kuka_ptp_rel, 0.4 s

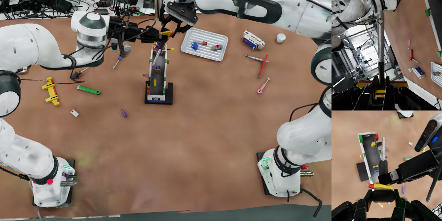R joints -13 20 63 -90 2 115 -117, 464 -24 425, -9 41 -91, 32 88 36, 48. L joints -22 3 -15 -120 -94 127 -128, 440 -6 412, -5 -96 -27, 38 24 -90, 20. Camera -271 20 1221, 43 -2 -90, -4 -100 0

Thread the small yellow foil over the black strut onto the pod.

R: PTP_REL {A1 -0.21, A2 -0.19, A3 0.23, A4 -0.17, A5 -0.06, A6 0.16, A7 -0.11}
R: GRIP(61.2)
L: PTP_REL {A1 0.07, A2 0.03, A3 0.04, A4 -0.08, A5 -0.02, A6 -0.09, A7 0.14}
L: GRIP(0.2)
